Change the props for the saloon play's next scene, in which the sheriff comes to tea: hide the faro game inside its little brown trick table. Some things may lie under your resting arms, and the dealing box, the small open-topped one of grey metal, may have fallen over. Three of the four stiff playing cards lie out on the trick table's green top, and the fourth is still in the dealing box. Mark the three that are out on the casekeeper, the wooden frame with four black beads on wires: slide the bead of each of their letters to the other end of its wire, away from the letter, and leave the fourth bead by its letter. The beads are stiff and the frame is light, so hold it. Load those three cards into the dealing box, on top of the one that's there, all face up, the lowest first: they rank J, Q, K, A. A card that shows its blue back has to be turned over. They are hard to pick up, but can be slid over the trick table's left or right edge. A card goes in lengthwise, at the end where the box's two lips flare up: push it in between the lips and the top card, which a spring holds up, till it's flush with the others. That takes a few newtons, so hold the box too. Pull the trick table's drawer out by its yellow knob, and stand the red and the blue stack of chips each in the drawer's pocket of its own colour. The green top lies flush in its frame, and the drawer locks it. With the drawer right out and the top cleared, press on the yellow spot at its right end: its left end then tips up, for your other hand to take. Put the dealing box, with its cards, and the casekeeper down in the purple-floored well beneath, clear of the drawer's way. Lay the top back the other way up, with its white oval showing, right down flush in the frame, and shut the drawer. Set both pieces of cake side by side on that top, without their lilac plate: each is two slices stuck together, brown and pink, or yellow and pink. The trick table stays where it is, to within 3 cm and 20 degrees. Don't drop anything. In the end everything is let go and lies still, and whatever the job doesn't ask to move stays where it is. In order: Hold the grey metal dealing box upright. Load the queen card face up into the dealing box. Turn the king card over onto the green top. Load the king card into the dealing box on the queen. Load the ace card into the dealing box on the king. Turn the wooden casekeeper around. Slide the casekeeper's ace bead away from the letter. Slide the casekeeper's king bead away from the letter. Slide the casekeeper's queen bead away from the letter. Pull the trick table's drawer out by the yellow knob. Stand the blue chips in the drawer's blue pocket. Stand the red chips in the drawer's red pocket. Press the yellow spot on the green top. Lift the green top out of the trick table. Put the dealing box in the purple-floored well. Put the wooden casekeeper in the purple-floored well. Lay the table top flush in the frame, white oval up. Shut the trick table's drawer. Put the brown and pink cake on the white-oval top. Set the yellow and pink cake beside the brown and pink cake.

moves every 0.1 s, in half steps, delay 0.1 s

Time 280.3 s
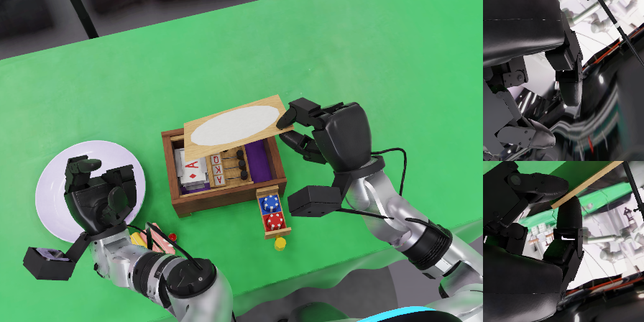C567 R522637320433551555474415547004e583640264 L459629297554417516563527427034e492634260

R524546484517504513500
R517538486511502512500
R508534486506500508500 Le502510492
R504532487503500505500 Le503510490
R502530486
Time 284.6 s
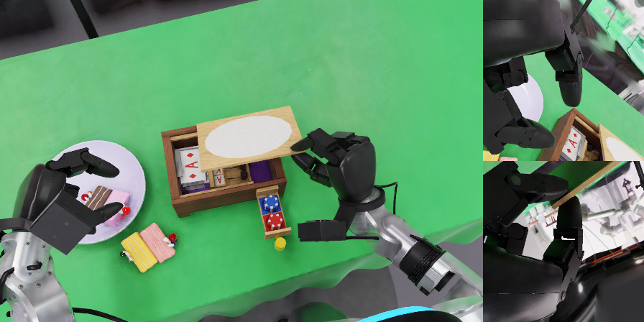C567 R527650317431534564487407534004e582643259 L461635295570566529515526405034e460637226

L525536480487510517500e488486476
L515522484492506512500e491488481
L501506490498500508500e493492488
L492492498503496505500e498496493
L485484502507494504500
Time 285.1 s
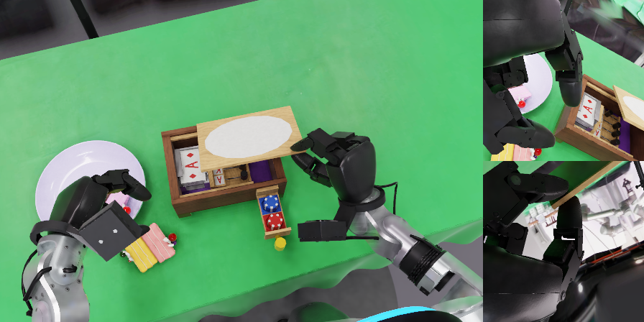C567 R527650317431534564487407534004e582643259 L469645291565575513503514401034e458635221

L482480503507494504500
L480480504510492503500
L480480504510492503500
L482480505510492503500
L485484502507494504500
L491490502
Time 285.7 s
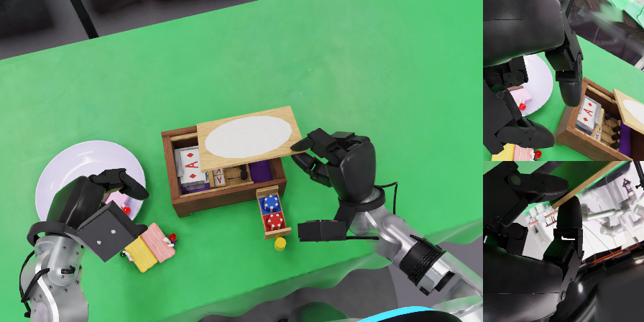C567 R527650317431534564487407534004e582643259 L468644291564575515505516401034e458634221

L494496500
L496498501
hold
hold
hold
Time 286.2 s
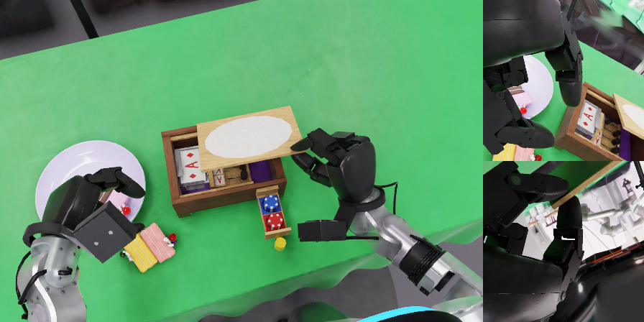C567 R527650317431534564487407534004e582643259 L467643291564575517506518402034e458634220

hold
R500516500498498501500
R502532501495494503500
R502538507495494503500
R498532512
R498524514
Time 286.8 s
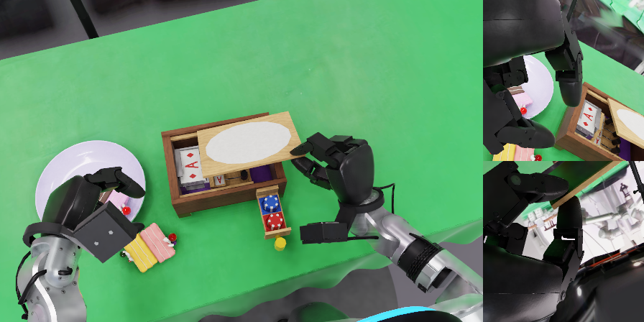C567 R527654317429534562486407535004e581643260 L467643291563575517506518402034e458634220

R498518512
R500510508
R499504504
R501514498
R502524494
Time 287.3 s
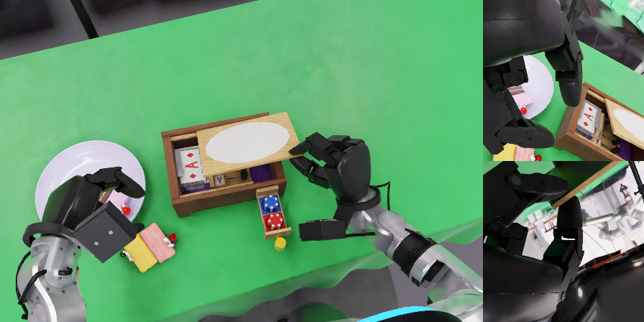C567 R527657319429533562487407535004e579643262 L467643291563575517506518402034e458634220

R502534492
R502538492
R502542494
R504538495
R503532497
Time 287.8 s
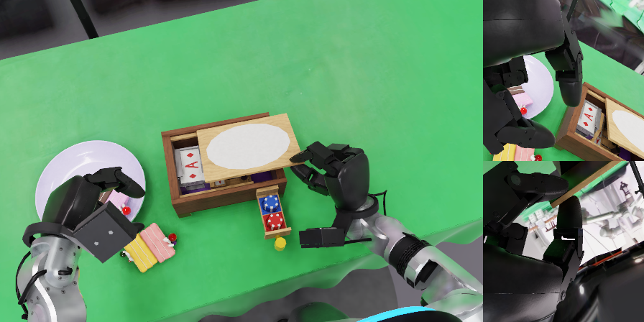C567 R528661317428531562489407534004e577644263 L467643291563575517506518402034e458634220

R501530496
R501530498
R501530498495500494500
R501530498495500494500
R501530498495500494499
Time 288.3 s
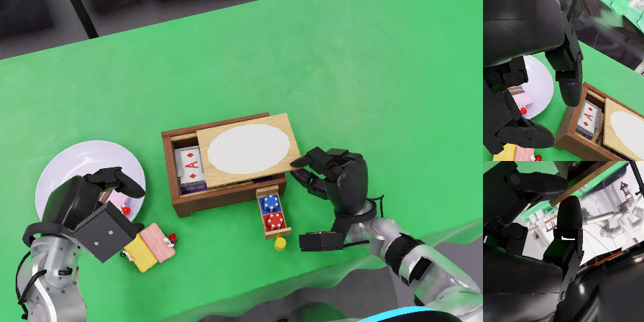C567 R528665317428530563490406534005e575645264 L467643291563575517506518402034e458634220

R501528498495500494499e484508497
R500522500495500494499e487508494
R502514501495500494498
R504512501495500494532
R502512501495502494532
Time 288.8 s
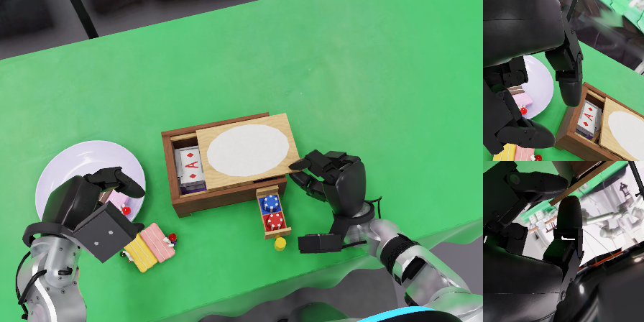C567 R528667317428531562490407534006e573646264 L467643291563575517506518402034e458634220

R502510501497502497523
R502506501499502498516
R500502500498500499512
R498500499500500500509
R500500500500500500507
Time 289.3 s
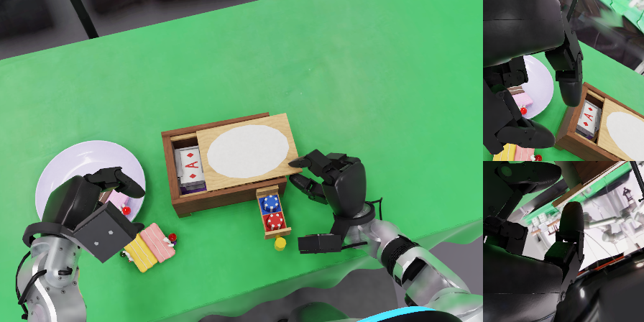C567 R528669317429534562488408536025e573646263 L467643291563575517506518402034e458634220

R500498500500500500506
R500498500500500500506
R500498500500500500505
R500500500500500500505
R500500500500500500505
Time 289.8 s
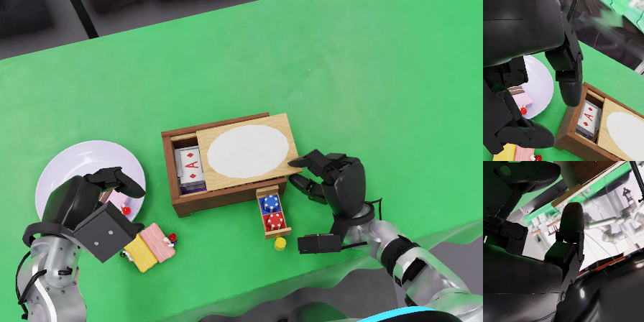C567 R528669317429534562488408536026e574646263 L467643291563575517506518402034e458634220

R500500500500500500505
R500500500500500500505
R516500490500500500505
R530502482500500500505
R538498476502498501505
R537494474501498502505
R520486502490498493496
R501476532475496484500
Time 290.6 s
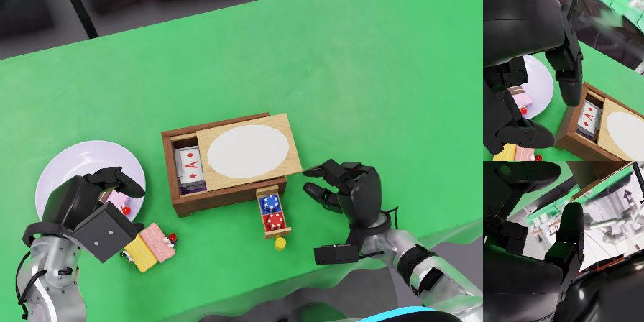C567 R535670312429537561485408537026e578645260 L467643291563575517506518402034e458634220

R490468553466498480494
R489470557465498479495e511488514
R492478539477500487500
R495478536481500488491
R495478536479498487492
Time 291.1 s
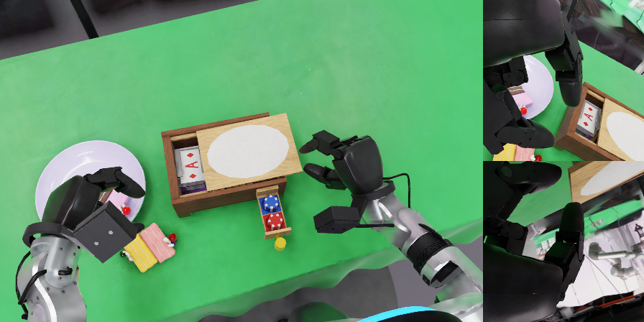C567 R534666320435559548470422555024e582642261 L467643291563575517506518402034e458634220

R495476538479498487494
R498482527488500492500
R499484523489500495493
R499484523491500495493
R499482525491500495495
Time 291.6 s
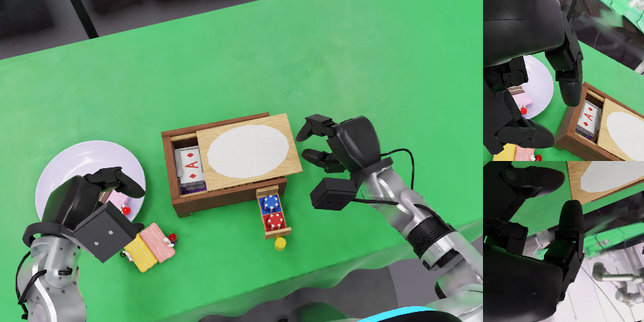C567 R533663326440570538463433564015e582640265 L467643291563575517506518402034e458634220

R499484523492502493500
R500484521492502493500
R498482520491500495500
R499482518493500496500
R500486515
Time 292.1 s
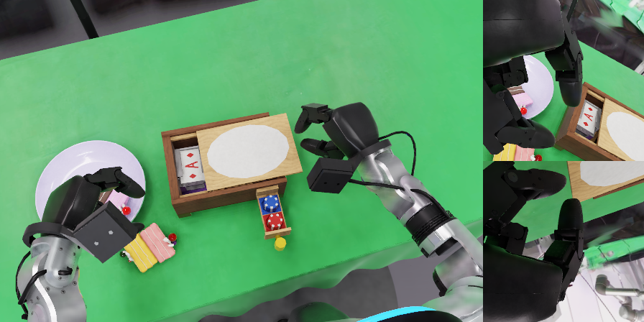C567 R532661329444576532458441569012e581639269 L467643291563575517506518402034e458634220

R502492509
R500490506
R500490506
R500490506
R500490506
R500492506
R501494504
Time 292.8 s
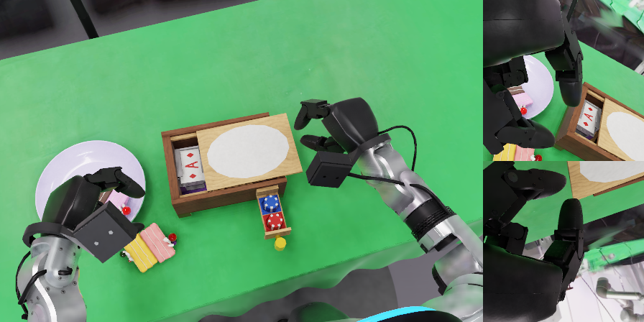C567 R532661330445577531458442570012e581638270 L467643291563575517506518402034e458634220

R501496502
hold
hold
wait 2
R502510501
R501522502
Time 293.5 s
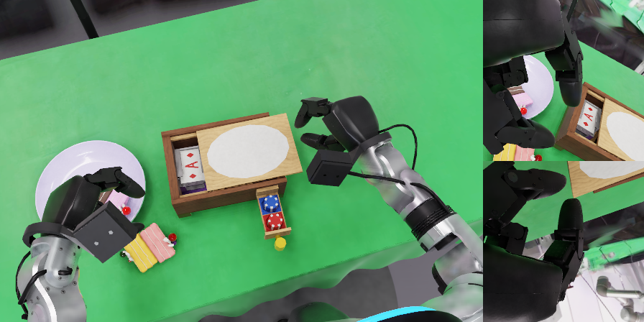C567 R533660330445577532459442570012e581638270 L467643291563575517506518402034e458634220

R501532502
R498538499
R497526497
R497514497
R483506495
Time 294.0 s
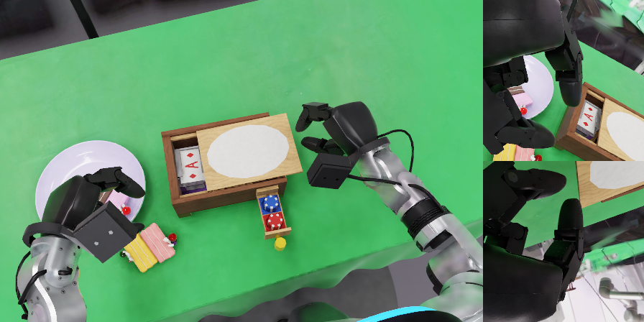C567 R533665331444577532460442570012e579639271 L467643291563575517506518402034e458634220

R473506492
R467504492
R463500491
R463502491
R462502489
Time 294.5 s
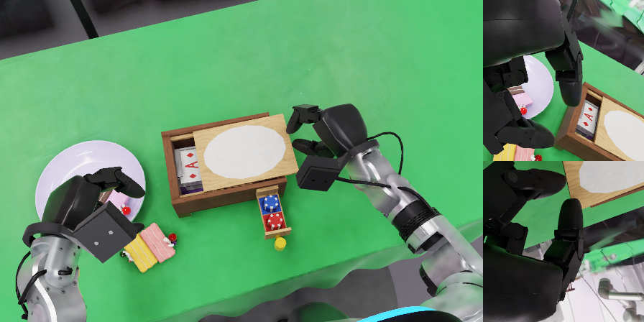C567 R529666330444577532460442571012e577640270 L467643291563575517506518402034e458634220

R466502490
R467502490
R469502491
R471502491
R472502489
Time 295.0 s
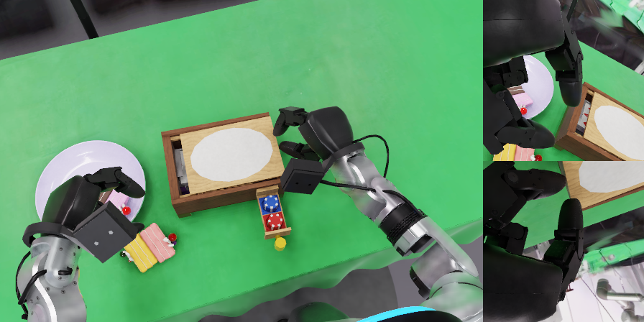C567 R523666329445577532460442571012e574642270 L467643291563575517506518402034e458634220

R470502489
R470502489
R468502488
R476504491
R483504493
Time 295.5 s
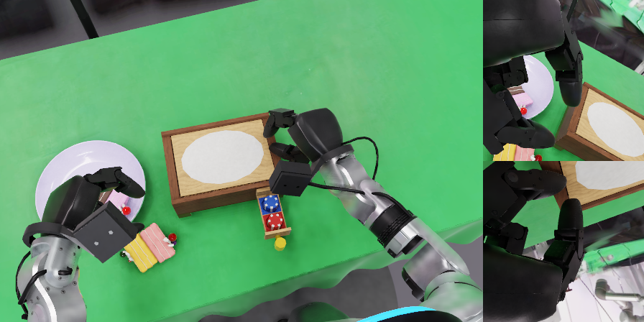C567 R519666328445577532460442571011e572643271 L467643291563575517506518402034e458634220

R490504493
R491504495
R491504495
R492504493
R493486494
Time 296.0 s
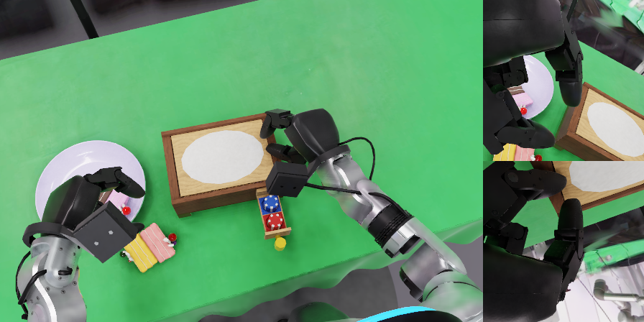C567 R518666328445577532460441570011e572643271 L467643291563575517506518402034e458634220

R495468494
R497452495
R502448499
R504464501
R504482501
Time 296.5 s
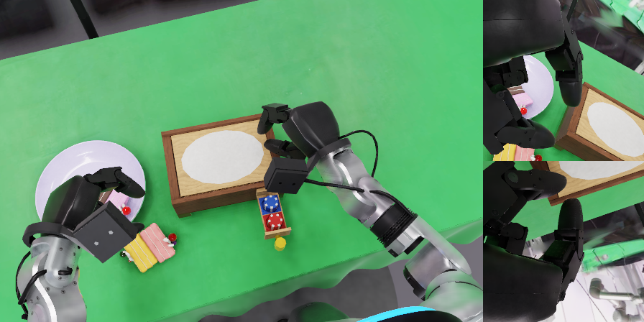C567 R517659327445577531458442569011e573642271 L467643291563575517506518402034e458634220

R503494503
R503496503
hold
hold
hold
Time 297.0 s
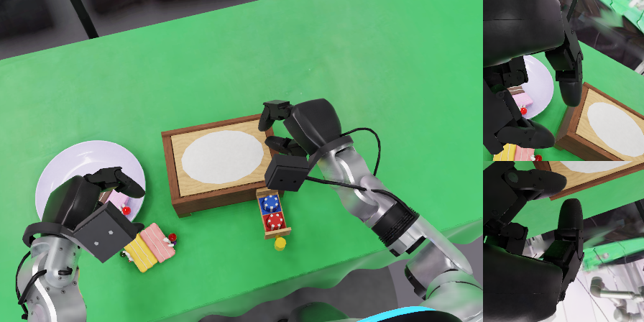C567 R517657328445577532458442570011e574642271 L467643291563575517506518402034e458635220

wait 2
R506500473502492494500 L489512503496486499508
R514498446502482488500 L477522508492472498508
R514494425503474484500 L472528510490464499512
R510490419505470483500 L472528508490464499511
R504490430505474485500 L477524506492472500509
R504492430505474485500 L477524506492472500511
